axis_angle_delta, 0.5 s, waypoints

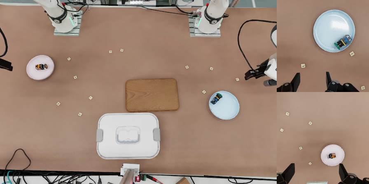R 540 -553 420, -13 -4 -99, -3 -100 4, 89. L 484 645 222, -4 -3 -100, 15 -99 2, 56. Camera 845 54 1082, -30 -2 -95, -2 100 -1

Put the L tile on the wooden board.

left position: -3.9 2.6 -7.4; rotation: 0.43 -0.73 0.52 1.8; gripper: 4.2
